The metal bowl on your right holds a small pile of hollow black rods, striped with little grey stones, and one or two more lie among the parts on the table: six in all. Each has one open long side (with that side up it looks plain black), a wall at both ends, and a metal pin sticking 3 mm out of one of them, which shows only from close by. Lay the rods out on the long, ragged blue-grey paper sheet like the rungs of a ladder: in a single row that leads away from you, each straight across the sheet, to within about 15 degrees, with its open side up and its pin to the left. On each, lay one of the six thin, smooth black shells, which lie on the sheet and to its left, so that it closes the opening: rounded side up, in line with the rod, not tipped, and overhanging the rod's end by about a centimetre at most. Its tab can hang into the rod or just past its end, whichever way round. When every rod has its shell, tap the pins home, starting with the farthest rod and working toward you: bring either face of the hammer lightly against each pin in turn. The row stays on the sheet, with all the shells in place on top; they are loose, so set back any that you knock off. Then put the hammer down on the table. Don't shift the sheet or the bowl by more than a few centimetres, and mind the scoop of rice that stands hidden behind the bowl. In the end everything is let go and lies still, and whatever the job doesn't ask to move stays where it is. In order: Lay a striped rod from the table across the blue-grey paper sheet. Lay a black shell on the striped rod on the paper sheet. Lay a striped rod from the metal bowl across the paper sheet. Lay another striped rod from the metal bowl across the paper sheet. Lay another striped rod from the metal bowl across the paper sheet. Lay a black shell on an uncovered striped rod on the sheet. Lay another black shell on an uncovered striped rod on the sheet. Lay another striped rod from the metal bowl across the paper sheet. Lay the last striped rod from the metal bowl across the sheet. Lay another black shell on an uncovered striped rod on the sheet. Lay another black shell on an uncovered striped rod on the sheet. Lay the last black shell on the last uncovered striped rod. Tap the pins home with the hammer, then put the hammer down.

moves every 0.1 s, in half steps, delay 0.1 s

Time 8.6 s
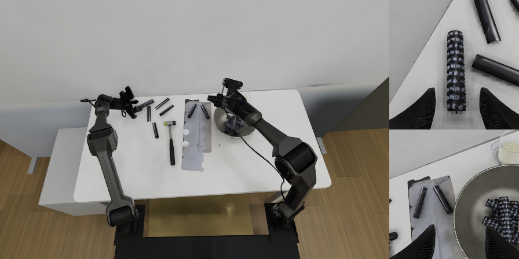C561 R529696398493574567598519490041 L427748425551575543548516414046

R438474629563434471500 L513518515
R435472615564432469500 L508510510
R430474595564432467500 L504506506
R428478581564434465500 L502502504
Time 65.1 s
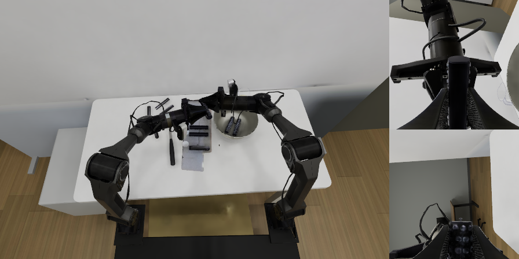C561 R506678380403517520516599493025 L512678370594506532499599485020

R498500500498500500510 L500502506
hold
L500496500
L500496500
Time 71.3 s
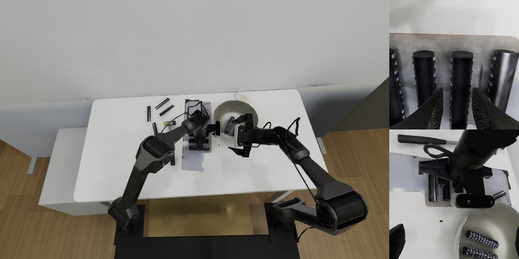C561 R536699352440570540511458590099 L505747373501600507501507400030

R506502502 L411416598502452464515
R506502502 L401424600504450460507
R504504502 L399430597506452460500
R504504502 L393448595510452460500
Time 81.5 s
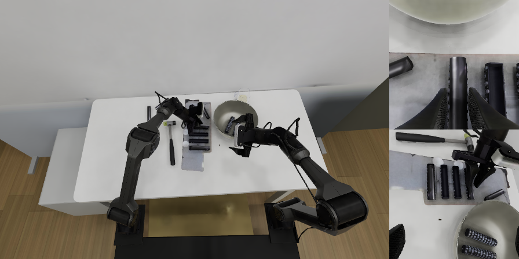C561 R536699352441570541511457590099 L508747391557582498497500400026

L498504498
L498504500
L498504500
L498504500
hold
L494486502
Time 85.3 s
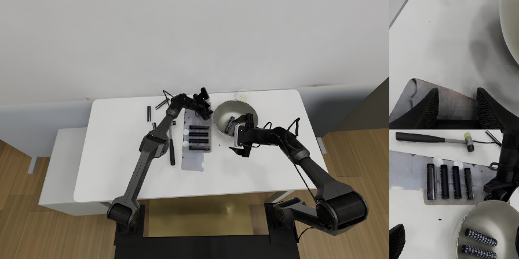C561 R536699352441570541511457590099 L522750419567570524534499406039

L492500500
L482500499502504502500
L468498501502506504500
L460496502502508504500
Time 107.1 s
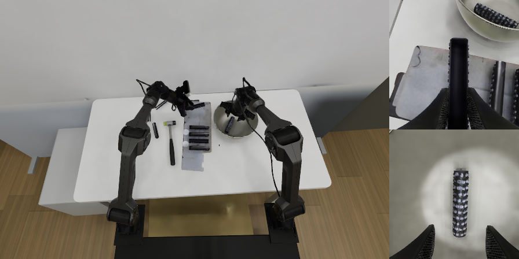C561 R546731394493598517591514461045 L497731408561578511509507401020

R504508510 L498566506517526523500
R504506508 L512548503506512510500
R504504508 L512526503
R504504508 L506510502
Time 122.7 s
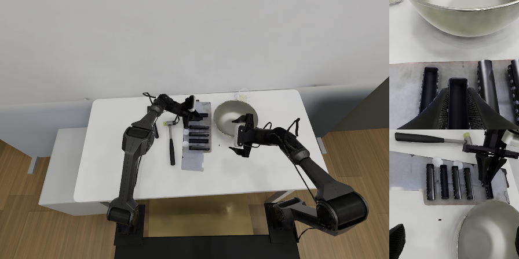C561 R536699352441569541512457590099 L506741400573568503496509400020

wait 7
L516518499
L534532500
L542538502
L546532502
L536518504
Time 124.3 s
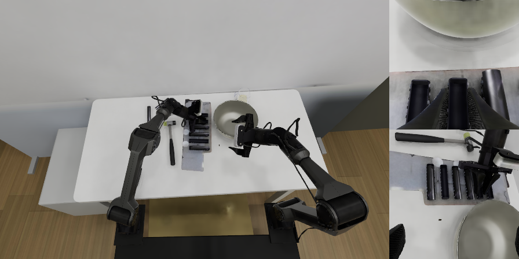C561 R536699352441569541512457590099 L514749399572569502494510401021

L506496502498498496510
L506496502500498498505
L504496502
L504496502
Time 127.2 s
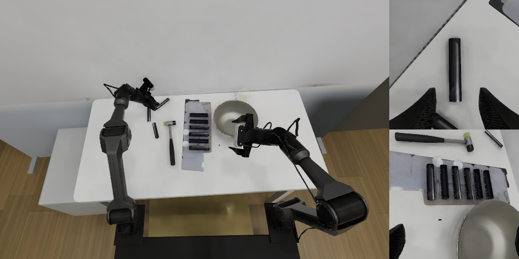C561 R536699352441569541512457590099 L448738424543583536564499424045

L500492506
L500492506
L502494506
L502494506
L502494506
L500494506
L502494506
L502494504
L500496504
L500496504
L502496504
L502496504
L502496504
L502496504
L502496504
L500496504
L500496502
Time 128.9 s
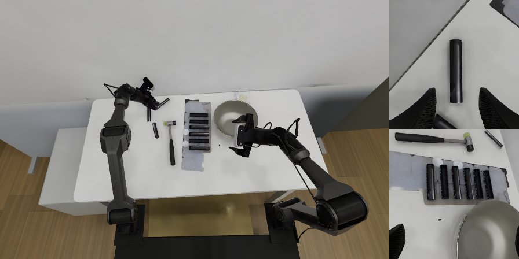C561 R536699352441569541512457590099 L448738425543582536565499424045

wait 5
L515524515
L531552527
L537566532
L537568528
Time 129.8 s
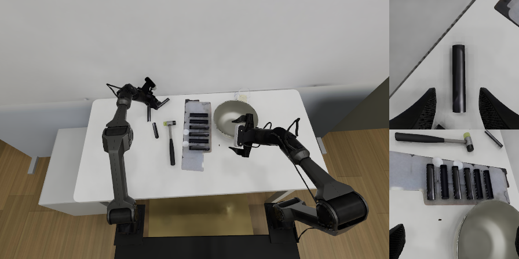C561 R536699352441569541512457590099 L452743428543582537565500424045

L527552521
L517536519
L509522514
L506516510
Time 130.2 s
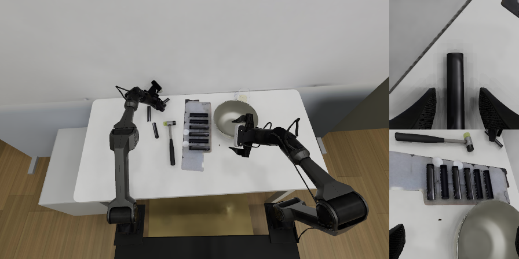C561 R536699352441569541512457590099 L456750431543582537565500424045

L504510506
L502506502
L500504500500498500469
L500502500500498500469
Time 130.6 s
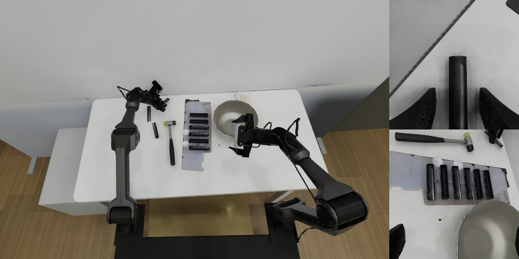C561 R536699352441569541512457590099 L456752432543582537565500424032

L500504500498500500482
hold
hold
L502504494
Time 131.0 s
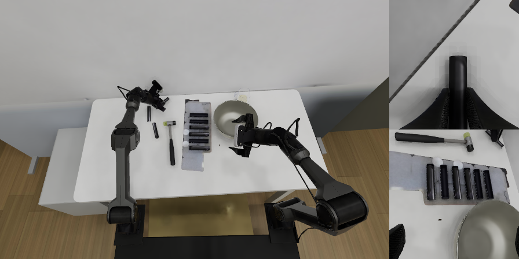C561 R536699352441569541512457590099 L456751433542582538566501425018

L502506492498500498506
L502504494
L502502496
hold
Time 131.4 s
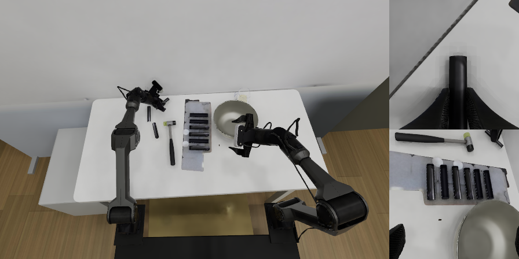C561 R536699352441569541512457590099 L456752432542582538566500425018

L496488494
L492474492
L485450477500504500500
L478428463500508502500
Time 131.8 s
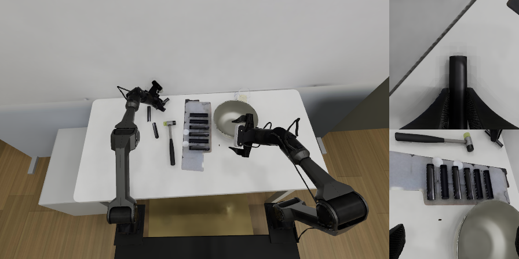C561 R536699352441569541512457590099 L456750431542583537566500425018

L524430453502528506500
L570444451506544508500
L615462443505560512500
L643476435505570514500
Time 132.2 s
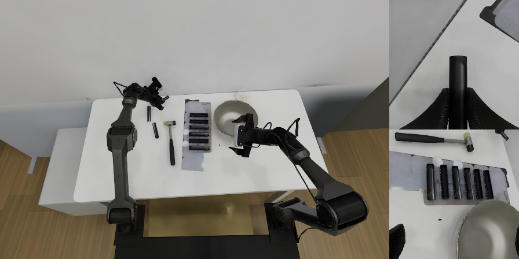C561 R536699352441569541512457590099 L460740426545583534555505417018

L648476427507576516500
L642470426509576516500
L621476436509564512500
L607484443510554510500
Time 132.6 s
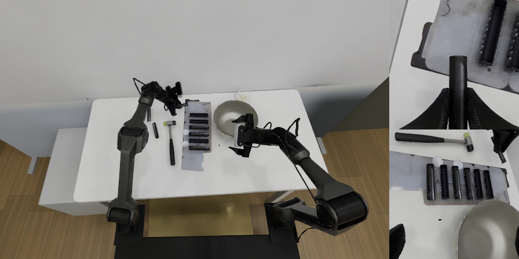C561 R536699352441569541512457590099 L484737415549586517517510402018

L576502465506532506500
L551512482502516502500
L524514493
L504512498
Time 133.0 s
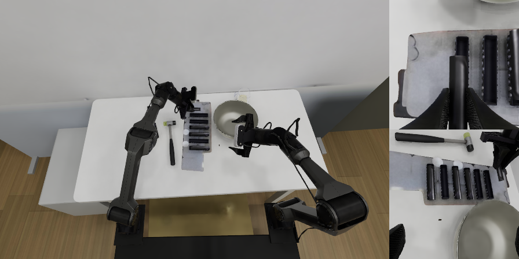C561 R536699352441569541512457590099 L498736409549586511497514401018

L498506500
L496502500
L496502500
L496502500
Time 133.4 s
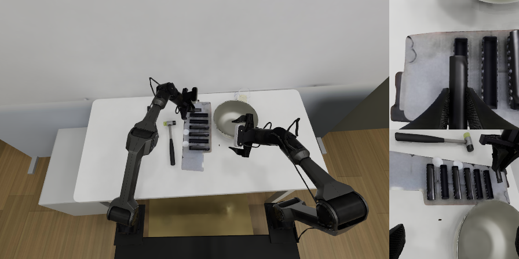C561 R536699352441569541512457590099 L499737409549586511497514401018

L496502500
L494504498
L494504498
L494504498
L496504498
L496504498
L496504498
L494504498
L494504498
L494504498
L496504498
L512514499
L528522499
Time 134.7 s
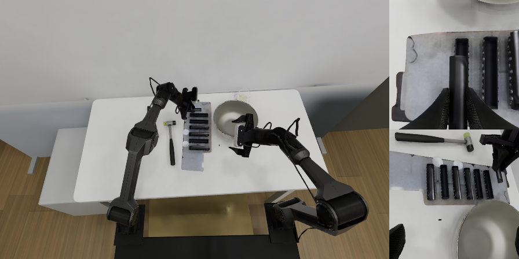C561 R536699352441569541512457590099 L499737410549586511498514401018

L536530500
L542532498
L530530499
L516526501
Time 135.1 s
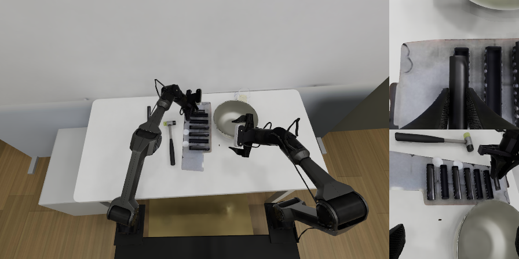C561 R536699352441569541512457590099 L505742409549587510497513401018

L504524502
L500524504
L502522504502500500500
L502524502
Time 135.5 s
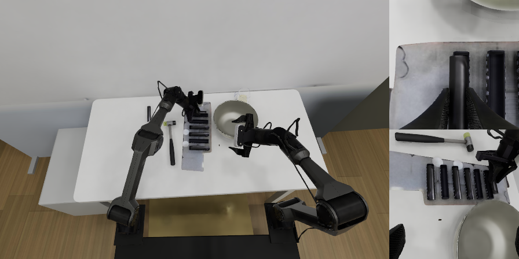C561 R536699352441569541512457590099 L505744410549587511498514401018

L502518500
L502512498
L502506498
L502504500
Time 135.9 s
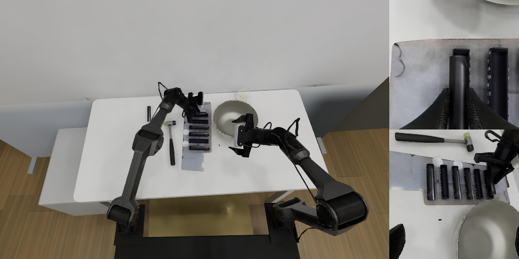C561 R536699352441569541512457590099 L505746410548587511498513401018

L502504500
L502504498
L502504498
L502504498
L502504498
L502504498
L502504498
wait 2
L502502496498502498500
L502504494
L502504494
L500504494
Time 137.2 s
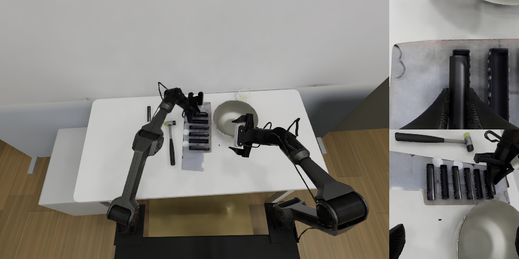C561 R536699352441569541512457590099 L505747410549587510497513401018

hold
hold
L502494502
L502494502
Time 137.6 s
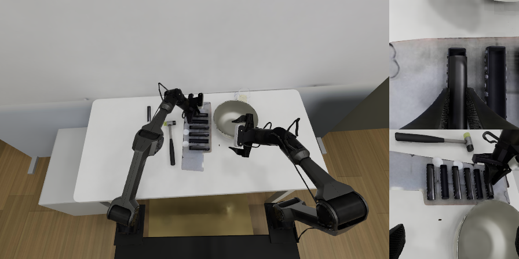C561 R536699352441569541512457590099 L505748409549587509497513401018

L502494502
L500494502
L500494502
L502494502
L500494502
L500494502
L500494502
L500494502
L500494502
L500494504
L502492506502500498500
L500492506
L500496504
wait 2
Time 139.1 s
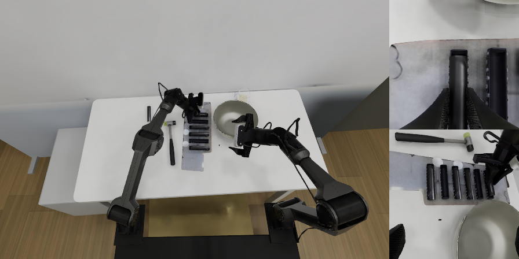C561 R536699352441569541512457590099 L506747410549587510497513401018

hold
L500498504
hold
hold
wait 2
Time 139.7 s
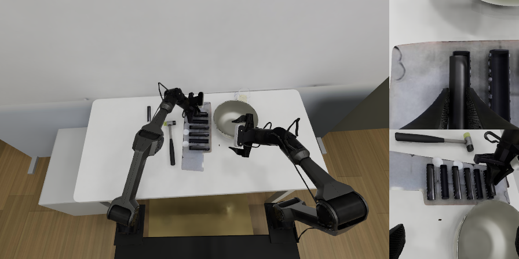C561 R536699352441569541512457590099 L506747410549586511497514401018

hold
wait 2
L500500496
L500500492
L498502494
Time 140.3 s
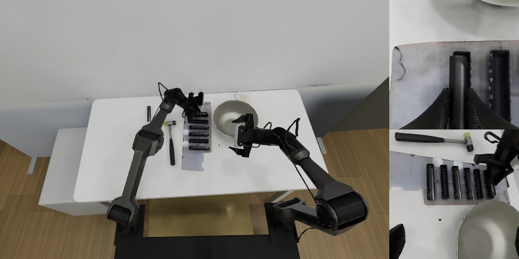C561 R536699352441569541512457590099 L506747410550586511497514401018

L498498496
L500492502
L500492502
L500492504
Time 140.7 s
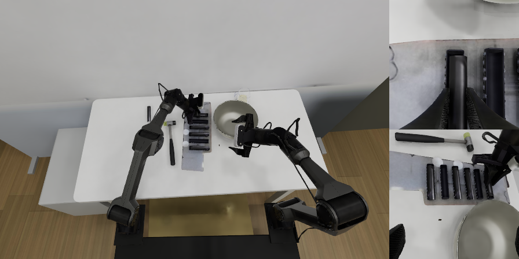C561 R536699352441569541512457590099 L506748409549587509496512401018

L500492504
L500492504
L500492504
L498492504
L500492504
L500492504
L500492504
L500492504
L500492504
L500492504
L500492510
L499492514506498500500
L499492512
L498498506
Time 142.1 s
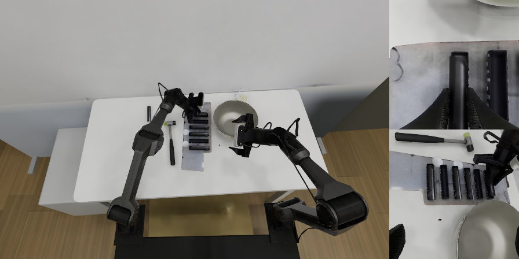C561 R536699352441569541512457590099 L506747410550586510496514401018

L498498504
L498500504
L496500504
L496500504
L496500504
L498500504
L498500504
L498498504
L496498504
L496498504
L498498504
L498498504
L498498504
L496498504502498502514
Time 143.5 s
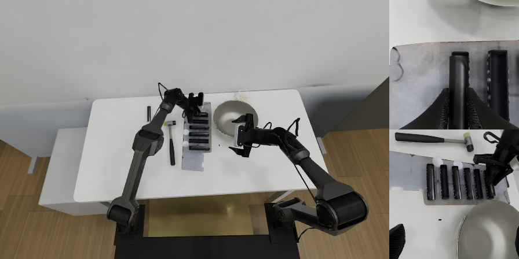C561 R536699352441569541512457590099 L506747410550586510496514401018

L498498504502498502511
L496498504502498502506
L496498504
L498498504
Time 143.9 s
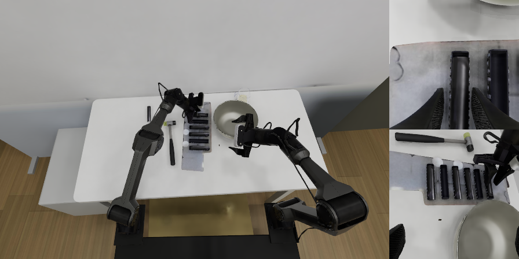C561 R536699352441569541512457590099 L506747410550586510496514401029

L498498504
L498498504
L498498504
L492482506
L486468505500496500500
L459458510496476504500
L437454517492456506500
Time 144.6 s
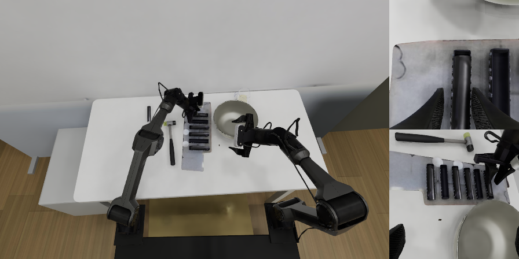C561 R536699352441569541512457590099 L505745411549587512500514401029

L403464524486432509516
L383480529484416509516
L369488524486408507508
L365488518490406506500
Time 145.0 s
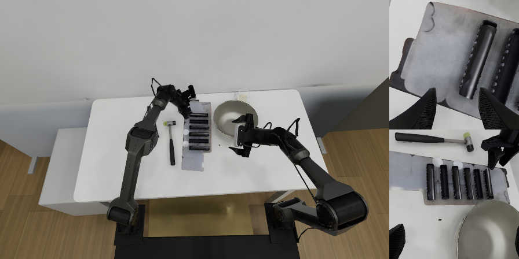C561 R536699352441569541512457590099 L488740413536591521540506408045

L363482508494404504500
L364476500498404502500
L362474490504404498500
L363472482508404494500
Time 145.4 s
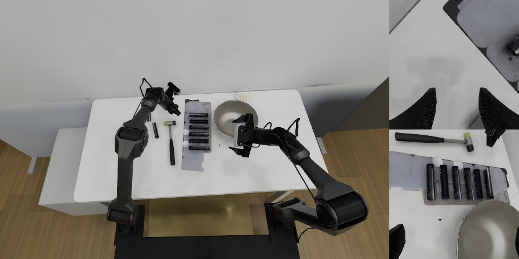C561 R536699352441569541512457590099 L466737413517593533581505442045

L365470470512406491500
L368468460515408487500
L392480465517422487500
L411494476517436487500
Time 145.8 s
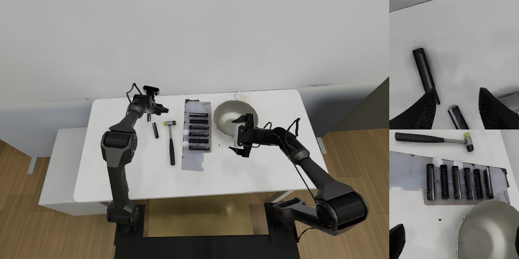C561 R536699352441569541512457590099 L447734407503591542599503485045

L448512498512462491500
L475524511508482496500
L491516514504496500500
L496514508
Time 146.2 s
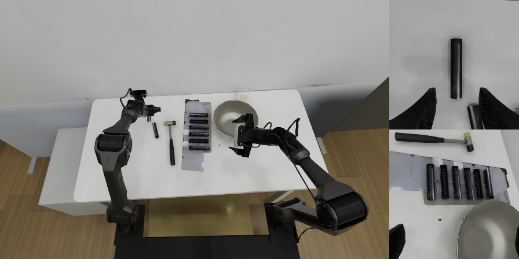C561 R536699352441569541512457590099 L438735406497588548600499508045

L498510504
L498504504
L498504504
L498504504
L498504504
L498504504
L498504504
L500504504
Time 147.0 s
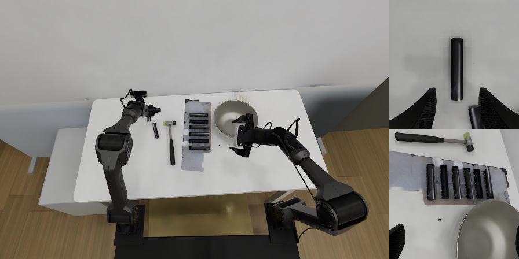C561 R536699352441569541512457590099 L438736406497588547600499508045

L500502504
hold
hold
hold
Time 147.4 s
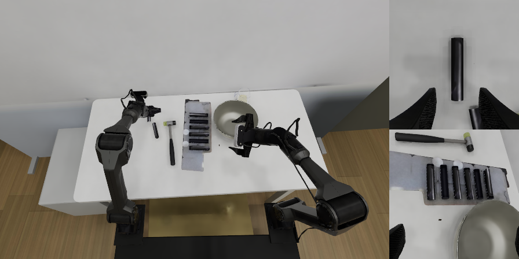C561 R536699352441569541512457590099 L438737406497588547600500508045

L500498504
L500498504
hold
L499526518
L498554536
L498566542
L498564538
L499548530
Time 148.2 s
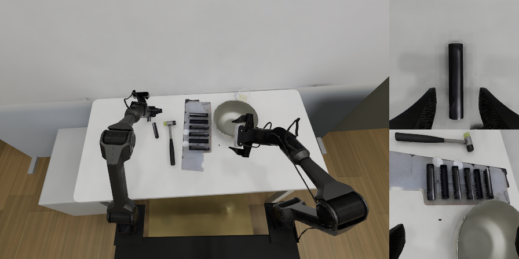C561 R536699352441569541512457590099 L438747411497588547600500507045

L499534526
L497520518
L497512512
L498504508
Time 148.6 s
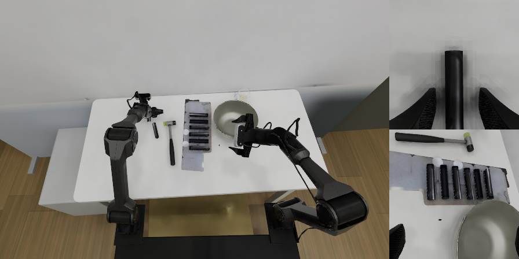C561 R536699352441569541512457590099 L438752414497588547600500506045

L498500504
L496500502502498500469
L496500500502498500469
L498500500500498498482
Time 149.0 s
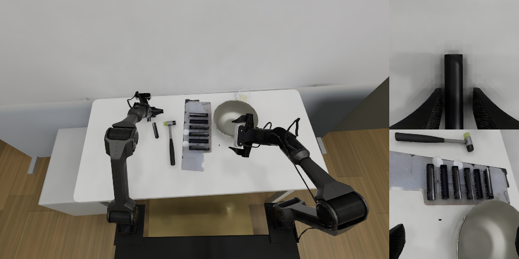C561 R536699352441569541512457590099 L438752415497588548600500507025

L498502498
L498502496
L498502496
L498502496498498500506
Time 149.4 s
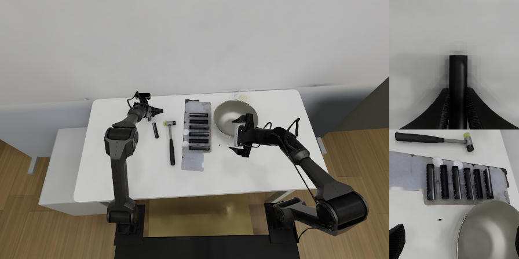C561 R536699352441569541512457590099 L438752416497587548600500507018

L498502496
L498502496
L498502496
L498490494
L498476490
L507452472498504502500
L514428459498508502500
L538438462492532510500
L561460471485554515500
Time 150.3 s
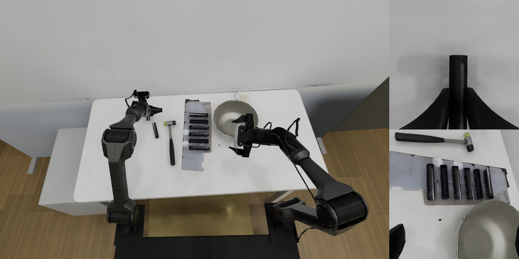C561 R536699352441569541512457590099 L438744413496588548600501505018

L589482480479574519500
L603488487481584519500
L609490487483590515500
L611496483485594513500
